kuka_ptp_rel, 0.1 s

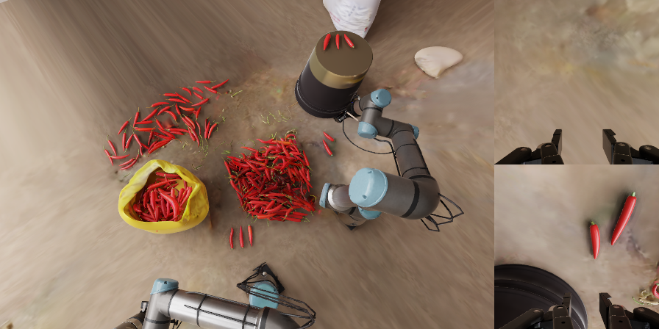R joints 35 -98 128 -130 -75 -55, 410 -534 168, 32 1 -95, -2 100 1, 35. L joints 133 -96 114 -107 -90 -6, 220 689 217, 0 0 -100, -76 65 0, 49. Camera 200 232 1328, 24 -19 -95, -61 -79 0

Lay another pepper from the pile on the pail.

R: PTP_REL {A1 -0.47, A2 0.10, A3 1.39, A4 -1.26, A5 0.33, A6 -1.44}
R: GRIP(35.7)
L: GRIP(49.5)
